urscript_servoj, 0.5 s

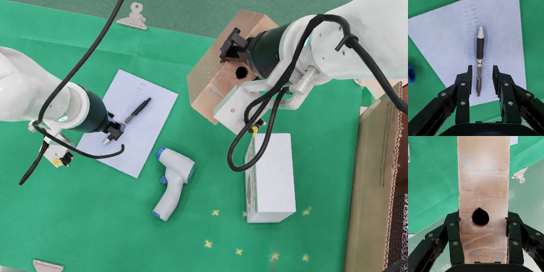R joints 117 -76 -81 43 -88 -73 -41, 597 -56 282, 31 33 -89, 31 85 42, 47. L joints -98 73 103 -45 94 51 87, 534 180 53, 24 -6 -97, 50 87 7, 28. Camera 283 -66 895, 29 6 -95, 21 -98 0
servoj([2.0499, -1.3238, -1.4215, 0.7570, -1.5356, -1.2687, -0.7082]) # right
rq_move(134) # right
servoj([-1.7043, 1.2754, 1.7902, -0.7926, 1.6490, 0.8913, 1.5173]) # left
rq_move(183) # left

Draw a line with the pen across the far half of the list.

rq_move(253) # right
servoj([-1.6438, 1.3372, 1.7635, -0.6348, 1.6127, 0.8624, 1.6293]) # left
rq_move(184) # left
